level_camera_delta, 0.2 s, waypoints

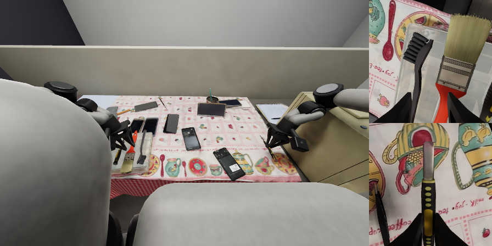R 372 431 298, -25 95 -19, -96 -22 18, 11. L -220 391 268, 33 93 -15, -91 27 -31, 33. Base. Camera 508, 0 70 71, 100 0 0

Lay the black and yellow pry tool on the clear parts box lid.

R485494502497505506489 L511499500496497494501 B500500500
